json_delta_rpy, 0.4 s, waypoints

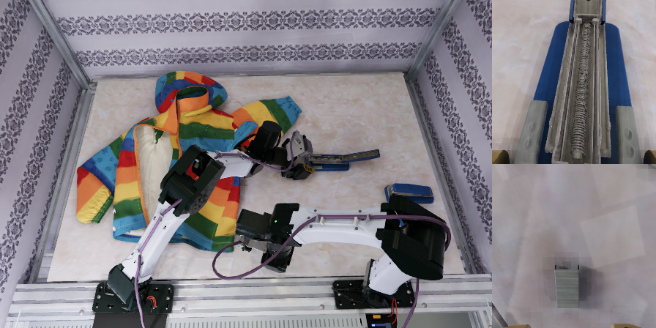R 91 -65 36, -1 -1 -100, 94 -34 0, 33. L 390 -184 11, 4 -93 -38, -100 -5 0, 59. Camera -150 8 953, 49 1 -87, -2 -100 -1

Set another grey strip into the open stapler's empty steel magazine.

{"right": {"position": {"x": 0.1, "y": 2.7, "z": -17.7}, "rotation": {"roll": 0.2, "pitch": 0.1, "yaw": -0.4}}, "left": {"position": {"x": -2.9, "y": 0.9, "z": -2.9}, "rotation": {"roll": 0.7, "pitch": 0.6, "yaw": -0.6}, "grip": 0.47}}
